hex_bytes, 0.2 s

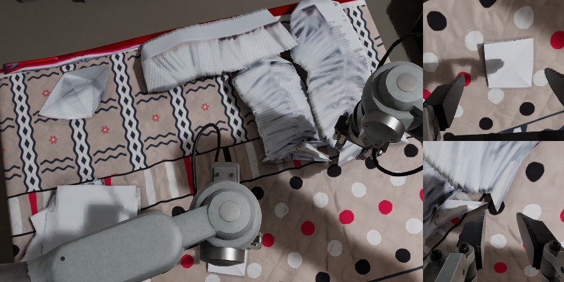R 251 1055 357, -1 100 3, 87 2 -49, 34. L 18 1067 192, 0 100 4, 100 0 -7, 80. Camera 1137, 0 94 34, 100 0 0

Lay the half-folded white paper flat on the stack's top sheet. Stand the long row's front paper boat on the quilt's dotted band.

8147F782C7E77EF81DAA57D984C8337F27C67FE343
